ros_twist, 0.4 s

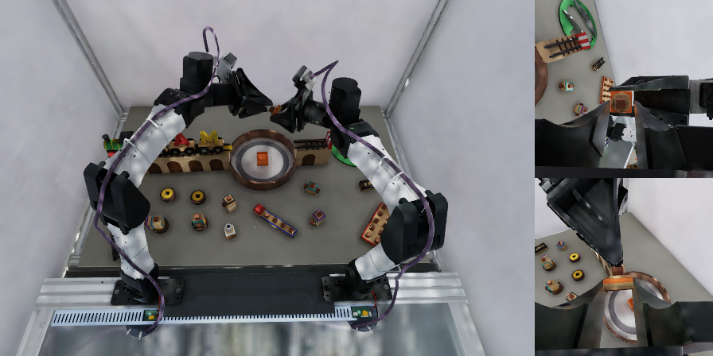R 392 -71 339, 45 88 -11, 89 -45 2, 31. L 407 -37 359, 37 -88 -28, -20 -37 90, 29. Camera -184 -23 902, 54 -2 -84, -2 -100 2

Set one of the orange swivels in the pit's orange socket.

right_twist: {linear: {x: 0.003, y: -0.001, z: -0.002}, angular: {x: -0.01, y: 0.01, z: -0.01}}
right_gripper: {position: 0.000}
left_twist: {linear: {x: -0.001, y: -0.002, z: -0.004}, angular: {x: 0.00, y: 0.00, z: 0.00}}
left_gripper: {position: 0.029}
